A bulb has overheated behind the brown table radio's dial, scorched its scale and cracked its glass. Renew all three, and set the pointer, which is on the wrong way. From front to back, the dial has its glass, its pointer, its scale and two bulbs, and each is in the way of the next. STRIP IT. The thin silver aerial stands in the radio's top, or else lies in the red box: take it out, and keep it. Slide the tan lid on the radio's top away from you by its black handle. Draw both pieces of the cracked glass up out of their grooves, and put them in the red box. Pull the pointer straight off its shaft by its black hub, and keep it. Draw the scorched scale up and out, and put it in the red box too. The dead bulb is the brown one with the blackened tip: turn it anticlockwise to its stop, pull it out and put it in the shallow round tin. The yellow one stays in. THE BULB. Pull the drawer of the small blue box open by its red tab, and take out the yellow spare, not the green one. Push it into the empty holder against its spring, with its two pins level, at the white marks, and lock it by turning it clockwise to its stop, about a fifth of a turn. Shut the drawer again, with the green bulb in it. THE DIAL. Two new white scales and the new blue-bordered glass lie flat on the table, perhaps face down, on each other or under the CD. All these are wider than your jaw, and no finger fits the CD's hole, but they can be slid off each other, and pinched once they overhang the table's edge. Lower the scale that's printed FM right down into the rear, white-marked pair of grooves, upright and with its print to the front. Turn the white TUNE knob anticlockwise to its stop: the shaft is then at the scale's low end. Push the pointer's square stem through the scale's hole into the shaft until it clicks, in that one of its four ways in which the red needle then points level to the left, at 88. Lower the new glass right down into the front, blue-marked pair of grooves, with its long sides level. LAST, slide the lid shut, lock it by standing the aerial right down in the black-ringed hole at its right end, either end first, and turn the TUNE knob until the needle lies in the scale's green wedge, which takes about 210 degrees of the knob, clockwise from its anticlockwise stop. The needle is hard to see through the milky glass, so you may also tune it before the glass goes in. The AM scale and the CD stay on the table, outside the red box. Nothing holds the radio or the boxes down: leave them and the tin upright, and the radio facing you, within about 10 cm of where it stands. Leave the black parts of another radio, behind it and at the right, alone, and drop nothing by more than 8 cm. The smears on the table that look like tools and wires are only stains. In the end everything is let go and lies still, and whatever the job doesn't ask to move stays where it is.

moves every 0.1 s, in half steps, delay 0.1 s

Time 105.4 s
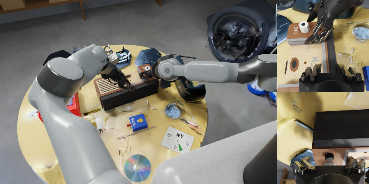C552 R514704439476576561407501463089e615623361 L495700409550585516532499405044e452592321

R479492519489500500500 L485500515
R479492519487498499500 L484500512502496501507
R478490521489498500500 L484500512
R479490519492500499500 L486500511
R480492515492500499500 L487500510
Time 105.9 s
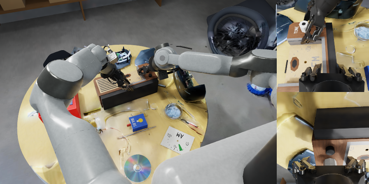C552 R512704443480582553407501463089e609620363 L494700411551585517533498406043e451594321

R481492513494500499500 L488500508
R483492508 L490500507
R484492506497498501500e485474509 L490500507
R484494506495498502500e482470512 L490500507e493512495
R484492511496498500500 L490500507e492512494
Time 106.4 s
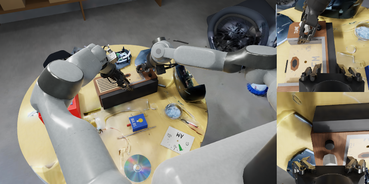C552 R511704446481585549407500464089e604617364 L494700411550585516533499406043e451595321

R485494509496498500500 L490498507
R485496504 L489498506
R489496500 L489500506
R488496497e494486504 L489500504
R488496497e494486504 L489500504
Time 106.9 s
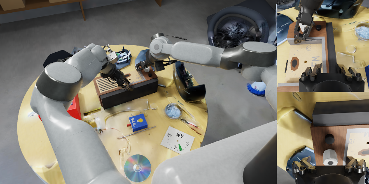C552 R510704447482586547407500464089e601615365 L494700411551585517533499406043e451596320

R490496498 L489500506
R488496497 L490498507
R488496497 L490498507
R491498496 L489500506
R491500496 L489500506
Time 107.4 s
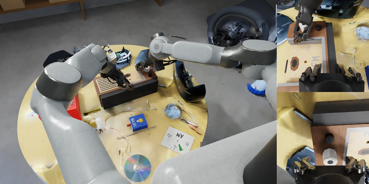C552 R510703447481586547407500464089e601613366 L494700411551585517534499406043e451596320

R491500496 L490498507
R492500494 L490498507
R492498494 L489500506
R492500494 L489500506
R491500496 L490498507
R493500497 L490498507
R493500495 L490500507
R492500494 L489500506
R492500494 L489498506
R492500494 L491498505501498503514
R492500494 L490496502501496503506
R492500494 L492494499502496501510
R495500498 L498492495500498500505
R496500498 L502476495
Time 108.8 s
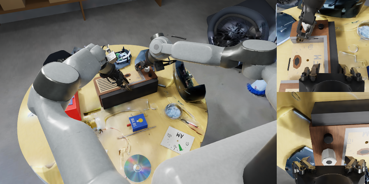C552 R509703447481586547407499463089e601613366 L492700412549585519536500407055e449594319

L506460496
L506452496
L506450496
L507470494
L507490494e493504495
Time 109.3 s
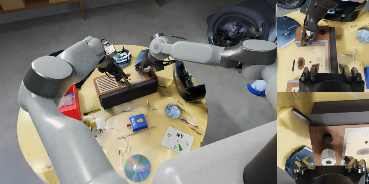C552 R509703447481586547407499463089e601613366 L491690412548585520536501407056e447589318

L508500492e495510498
L510500493
L508502492
L506502492
L506502492
L505502493
L505502493
L505502493
L505502493
L505502493
L505502493
L505502493
L504502495
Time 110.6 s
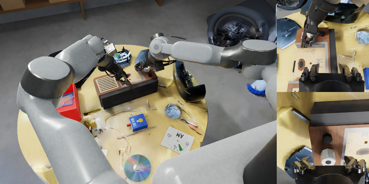C552 R509703447481586547407499463089e601613366 L492690412549585519536500407056e446589317

L502502496
hold
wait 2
L492490494497498497500e490500493
L468464479493492490500e461500470
L433426464492484483500e425498437
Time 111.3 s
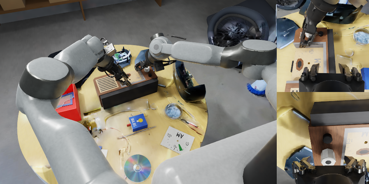C552 R509703447481586547407499463089e601613366 L490687409551584517538496407056e441590312

L405382452493478475500e398498403
L390344443497476472500e394498379
L379318433503476473500e399498362
L378310425507476475500e415498356
L389324420511478481500e437500365
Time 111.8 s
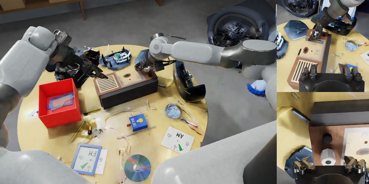C552 R509703447481586547407499463089e601613366 L459651391564572527555482418056e420590287

L412358431510484487500e459502390
L448410453508492492500e479502434
L483462484505498498500e493500475
L502492496
L504498500
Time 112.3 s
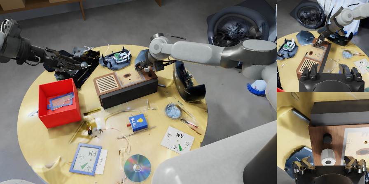C552 R509703447481586547407499463089e601613366 L447631381566567535560483422056e413590268

hold
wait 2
R499500497498498499491
R497500497498496499491
R498498499500498500460
R501498503501500498460
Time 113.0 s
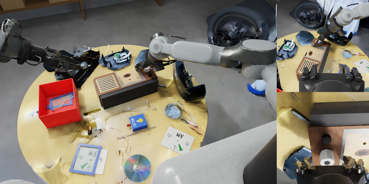C552 R509703446480587546408499461073e600613366 L447631381565567536560483421056e413590268

R502500501501500498460
R502500501500500500460
R502500501500500500460
R503496499504500500490
R503492497508500501490
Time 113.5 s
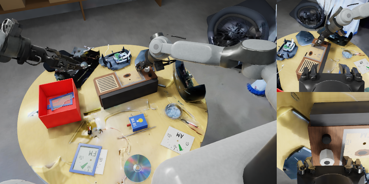C552 R509703446480586547408500461073e601613366 L447631381565567536560483421056e413590268

R505490493509500504490e525486502
R503488493509500504490e525484502
R503484493509498504490
R503486493509498504490
R503486493509498504490
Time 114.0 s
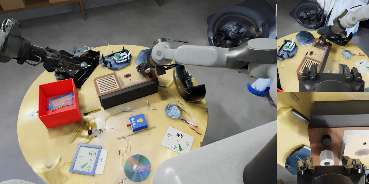C552 R510702444477581553408500462073e606612366 L447631381565567536560483421056e413590268

R503486493509500504490
R504484491511500505490
R505482489513500506490
R506480487515500506490
R506480487515498506490
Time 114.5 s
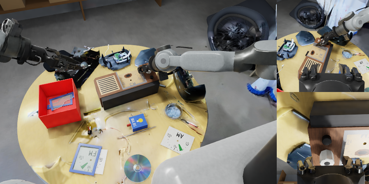C552 R511699442474575562408500462073e612613365 L447631381565567536560483421056e413590268

R504480486515498506490
R506480485515500506490
R506480485515500506490
R506480485515498506490
R505482485515498506490
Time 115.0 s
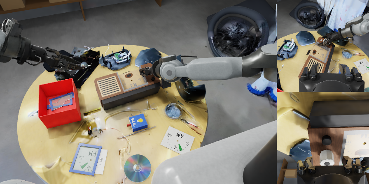C552 R512695439470565570408500461073e619614363 L447631381565567536560483421056e413590268

R506482485515500506490
R506484485515500506490
R505484485515500506490
R505484483515500506490
R505484483515500506490
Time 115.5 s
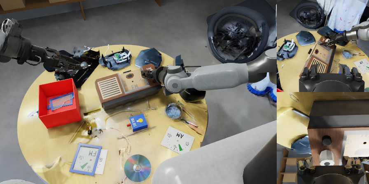C552 R514692435467553578408500462073e623616361 L447631381565567536560483421056e413590268

R502488490509498504490
R500494496
R500494500
R500494500
R498494499
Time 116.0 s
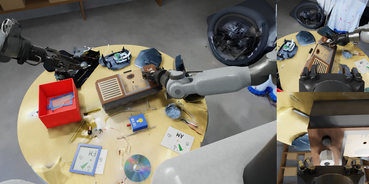C552 R514691434466550580408500461073e624617360 L447631381565567536560483421056e413590268

R498494499
R500494500
R500494500
R498494499
R498494499
R500494500
R500494500
R498494499
R499490497505500502490
R500486496511500505490
R500484496513500506490
R500482496515500506490
R500482496515500506490
R500480496515500506490
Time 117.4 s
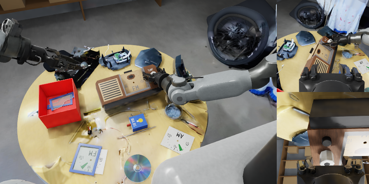C552 R515690432465541584408500462073e625619359 L447631381565567536560483421056e413590268

R501480494515500506490
R501482494515500506490
R501482494515498506490
R501482494515498506490
R501482492515500506490
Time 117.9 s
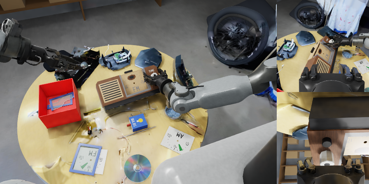C552 R516688430463529588408500461073e625622358 L447631381565567536560483421056e413590268

R501484492515500506490
R501484494515500506490
R501486494515500506490
R501486492515500506490e507532484
R501488492515500506490e509536480
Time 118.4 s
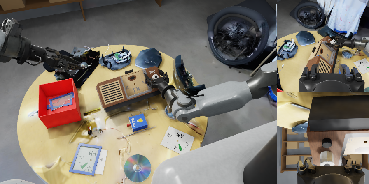C552 R517686427462517591408500461073e625626357 L447631381565567536560483421056e413590268

R503490493513500506490
R502490495511500505490
R502492496509500504490
R500492496509500504490e509532480
R501492494511500505490e511538474
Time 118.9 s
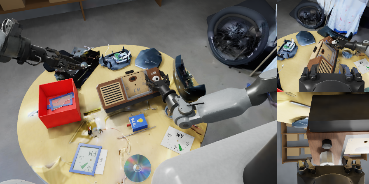C552 R518685425461508592408500461073e626632353 L447631381565567536560483421056e413590268

R502494495509500504490
R501494498
R499496502
R499496502
R499494502
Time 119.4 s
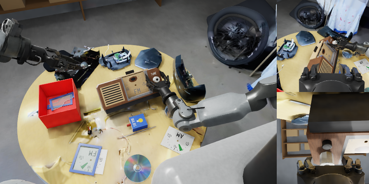C552 R518685424461504592408500461073e628636350 L447631381565567536560483421056e413590268

R499494502
R499496502
R499496502
R499494502
R499494502
R499496502
R499496502
R499494502
R499494502
R502496496
R505498489
R506498485
R505500483e519522476
R506500481e523526473
R507502479
R507504479
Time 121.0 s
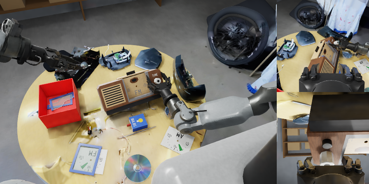C552 R520685421462503592408501462073e630639347 L447631381565567536560483421056e413590268

R505504478
R506506476e517518477
R507508475e518522473
R507510475
R507512475
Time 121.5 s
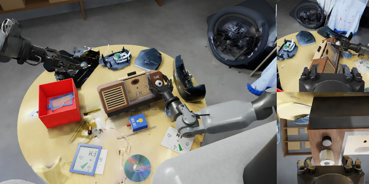C552 R521684417462502592408501462073e633642343 L447631381565567536560483421056e413590268

R507514475
R508514473e515518476
R508516473e517520472
R509518474
R508520473
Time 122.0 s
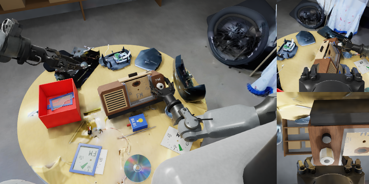C552 R523684413462501592408500462073e636645340 L447631381565567536560483421056e413590268

R508520473
R508520471
R508522471e515518472
R505520478e515520472
R506520481
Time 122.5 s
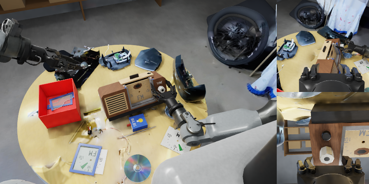C552 R525685409462501592408500462073e637646337 L447631381565567536560483421056e413590268

R506520481
R506520481
R503520484
R503520484e509514480
R505520483e510516476
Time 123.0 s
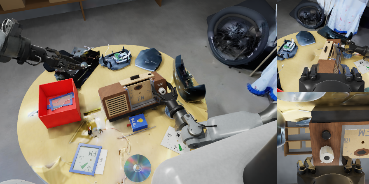C552 R526686407462501592408500462073e639648334 L447631381565567536560483421056e413590268

R506520481
R505520485
R503516488
R502516490
R501516492
